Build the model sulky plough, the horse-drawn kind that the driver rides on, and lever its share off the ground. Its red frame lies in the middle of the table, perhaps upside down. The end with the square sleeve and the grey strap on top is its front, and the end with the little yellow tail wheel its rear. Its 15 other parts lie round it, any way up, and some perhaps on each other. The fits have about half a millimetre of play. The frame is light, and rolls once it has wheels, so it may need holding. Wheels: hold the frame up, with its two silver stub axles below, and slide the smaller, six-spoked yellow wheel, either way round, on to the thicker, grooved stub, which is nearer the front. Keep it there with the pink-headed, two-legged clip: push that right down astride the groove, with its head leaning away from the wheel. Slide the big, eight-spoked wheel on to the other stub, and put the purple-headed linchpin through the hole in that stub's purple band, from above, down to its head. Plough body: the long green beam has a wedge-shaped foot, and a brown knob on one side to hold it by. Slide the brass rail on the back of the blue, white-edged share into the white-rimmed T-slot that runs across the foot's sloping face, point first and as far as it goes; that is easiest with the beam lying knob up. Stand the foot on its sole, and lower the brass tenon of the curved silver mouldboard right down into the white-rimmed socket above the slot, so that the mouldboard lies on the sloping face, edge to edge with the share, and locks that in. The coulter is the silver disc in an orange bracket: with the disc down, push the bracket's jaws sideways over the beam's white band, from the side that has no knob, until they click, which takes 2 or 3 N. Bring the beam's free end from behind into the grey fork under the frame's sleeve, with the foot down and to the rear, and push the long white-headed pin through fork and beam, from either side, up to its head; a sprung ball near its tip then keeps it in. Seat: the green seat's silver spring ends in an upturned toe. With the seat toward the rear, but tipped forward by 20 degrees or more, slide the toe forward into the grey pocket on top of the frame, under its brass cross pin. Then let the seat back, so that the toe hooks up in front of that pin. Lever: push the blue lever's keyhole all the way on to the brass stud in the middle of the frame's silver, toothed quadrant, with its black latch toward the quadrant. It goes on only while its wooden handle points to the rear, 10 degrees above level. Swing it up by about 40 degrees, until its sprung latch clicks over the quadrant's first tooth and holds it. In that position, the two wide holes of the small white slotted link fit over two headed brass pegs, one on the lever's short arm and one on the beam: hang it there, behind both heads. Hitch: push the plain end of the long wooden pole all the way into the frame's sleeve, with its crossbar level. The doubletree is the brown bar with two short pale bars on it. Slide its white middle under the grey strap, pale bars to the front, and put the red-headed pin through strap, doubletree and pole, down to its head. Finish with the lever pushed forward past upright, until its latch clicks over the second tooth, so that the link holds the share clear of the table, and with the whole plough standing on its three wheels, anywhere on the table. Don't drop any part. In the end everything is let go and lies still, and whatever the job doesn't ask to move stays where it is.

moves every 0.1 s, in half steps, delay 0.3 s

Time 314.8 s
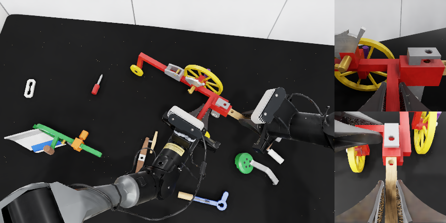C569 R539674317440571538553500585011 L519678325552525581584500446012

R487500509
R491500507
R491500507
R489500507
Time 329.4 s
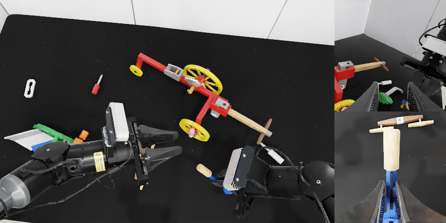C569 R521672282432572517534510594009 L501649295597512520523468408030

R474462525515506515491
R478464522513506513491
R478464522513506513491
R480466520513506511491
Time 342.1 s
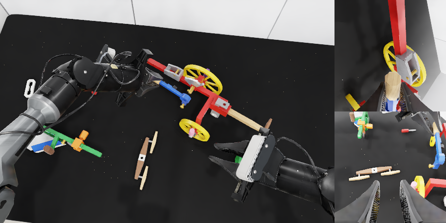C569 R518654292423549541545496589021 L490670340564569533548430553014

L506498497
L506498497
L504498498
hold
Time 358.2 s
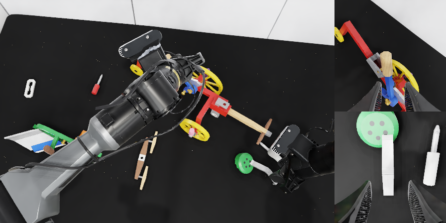C569 R561691288468595501563520575038 L499650337516576563586458530023

R486522499
R486522499
R488518499
R490512497
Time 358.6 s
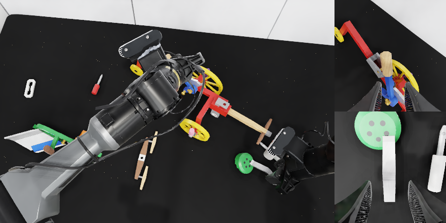C569 R560695288468595501563521575038 L499650337516576563586458530023

R492506497
R492504497
R494504497
R494504499
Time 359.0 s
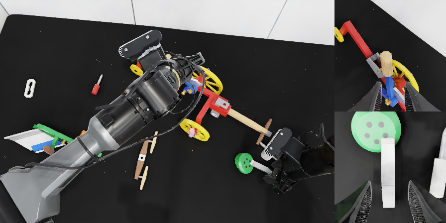C569 R559697288468595501563520575038 L499650337516576563586458530023

R494504499
R496502500
hold
hold
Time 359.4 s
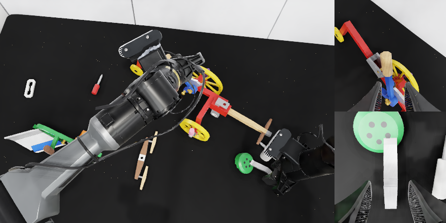C569 R558697288467594501562521576038 L499650337516576563586458530023

hold
R500500500500500500461
R500500498500500500461
R500500500500500500477
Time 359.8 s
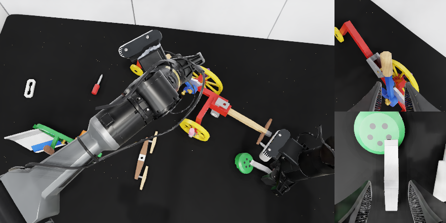C569 R558698288467594501562521576038 L499650337516576563586458530023

R500500500500500500487
R500500500500500500487
R500500500500500500487
hold
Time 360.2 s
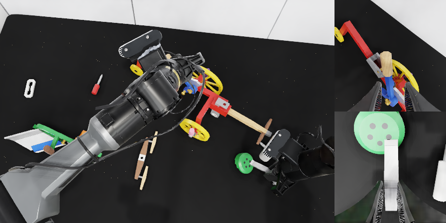C569 R558698288467594501562521576013 L499650337516576563586458530023

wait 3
L497496514511510505540
L495488531523520508540
L494484539531530513530
L494480541535534513511
R500492500 L493478537538534515500
R500484498 L495476531538536515500
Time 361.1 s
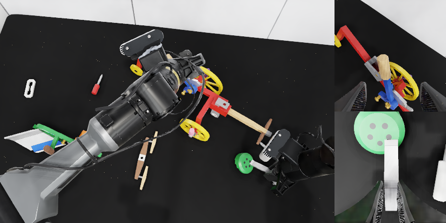C569 R558698288467594501562521576013 L499650339517573566588459522061

R500466500 L498478524536536515500
R500448502502498500490 L500478518536536515500
R489430509509486493490 L501480510534536517500
R477424512519474488490 L503482506534536517500
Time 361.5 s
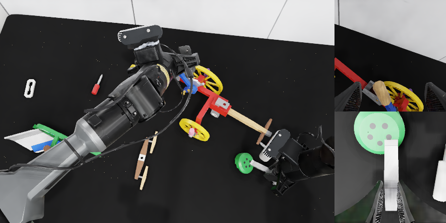C569 R558697288467594501562521576013 L498648345525561575593464498067

R469420513527468483490 L504484500534538517500
R467418511529466483490 L504486496534538515500
R467420513529466483490 L505488489534538515500
R467422515529464483490 L506488483532538515500
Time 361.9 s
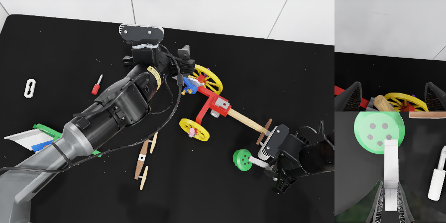C569 R556689289468595503557516580014 L498646347534552578594474477067

R469424515529466483490 L508490477532538515500
R469422515531466483490 L507492471532538515500
R469426515531466483490 L507496463532538515500
R469428515531464483490 L506500459529540513500
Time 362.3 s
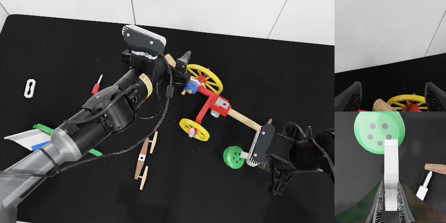C569 R549678291475596513540498592014 L499645345546542578588488455067

R469432515531464483490 L508502453529540513500
R469432515533464485490 L507504447529540511500
R469436515533464485490 L507506441529540511500
R467436517535466485490 L504506437529540507500
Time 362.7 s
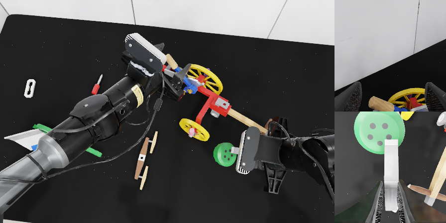C569 R541667294479595524517479596014 L500644340560534572575507434067

R466438521537466485490 L503506429527540506500
R466440525537466485490 L503508423527542506500
R466440525537464486490 L498510418527542506500
R466442523537464486490 L498512414526542504500
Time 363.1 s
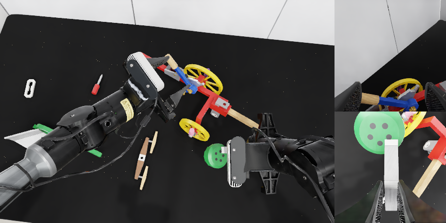C569 R535660294480593533494466594014 L501646330573529561557523421067

R466446523537466486490 L495512408524542502500
R466448523537468488490 L493512406524542502500
R478456520529478493490 L493508430516530499500
R478458520528478493490 L492506432514528497500
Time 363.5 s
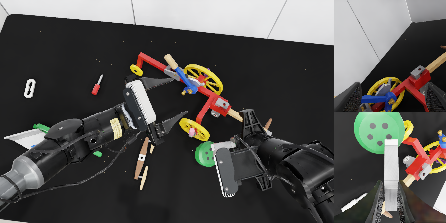C569 R529654297480588543471453583014 L501648318585525547536537414067

R478458518528480493490 L490506433514528497500
R477458516526480494490 L487506431514528497500
R485462515522486496490 L491504449510520497500
R483464516522484496490 L492502457506516495500
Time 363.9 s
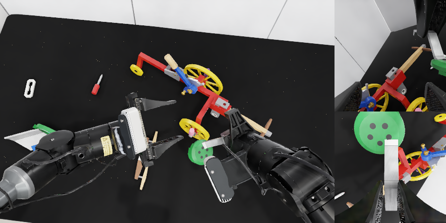C569 R525651298478584549458446573014 L501650307591522534522545413067

R479464516524482496490 L490502463504514496500
R480466518524480496490 L491502465504512496500
R483470516522484496490 L491500471504510496500
R487472513520486496490 L494500480502506496500
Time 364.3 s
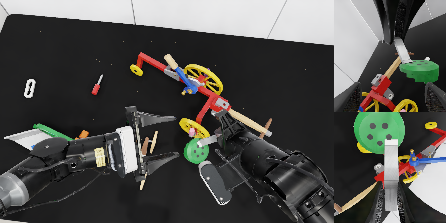C569 R521649300475580554447442562014 L500651298595520523510551414067

R487474511518488496490 L495498488
R487476511518488496490 L495498492
R485478509518486496490 L495498494
R485478509518486494490 L495498494
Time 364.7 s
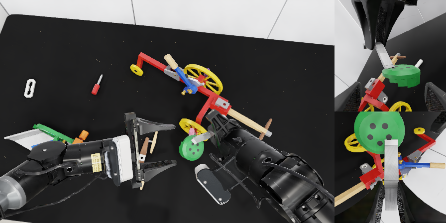C569 R518646301472576558439439551014 L499651294597518518506553415067

R491482509514490497490 L495500494
R497484508510496499490 L497498494
R499486506506498499490
R501488506
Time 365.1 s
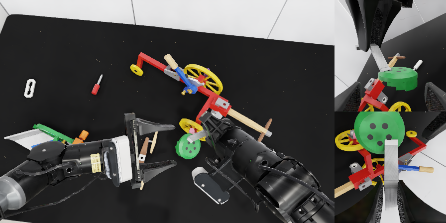C569 R515645302469573561434437542014 L499651294597518518506553415067

R501488506
R501488506
R501488506
R500488504
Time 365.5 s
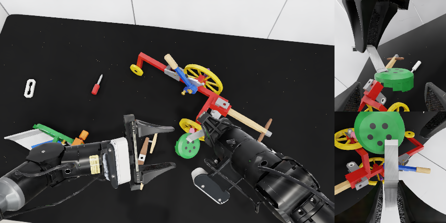C569 R515645302469572561433437540014 L498651293597518517506553415067

R500490504
R500494502
hold
hold
